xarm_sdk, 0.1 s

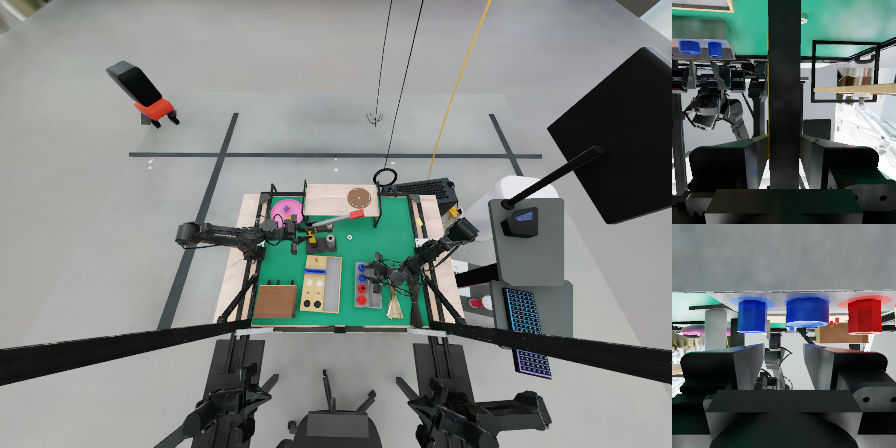R -119 -113 87, 12 90 -42, -99 13 0, 37. L 39 144 190, 9 -98 -19, 100 9 0, 25. Camera -281 18 1024, 41 0 -91, 1 -100 0
right.set_servo_cartesian([-119.4, -113.5, 87.3, 179.3, 64.9, -98.1])
right.set_gripper_position(399)
left.set_servo_cartesian([39.3, 144.0, 190.1, -179.7, 79.0, 95.7])
left.set_gripper_position(265)

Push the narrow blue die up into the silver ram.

right.set_servo_cartesian([-90.8, -121.0, 83.7, 180.4, 64.3, -96.5])
right.set_gripper_position(401)
left.set_servo_cartesian([39.2, 144.1, 190.1, -179.8, 78.9, 95.6])
left.set_gripper_position(128)
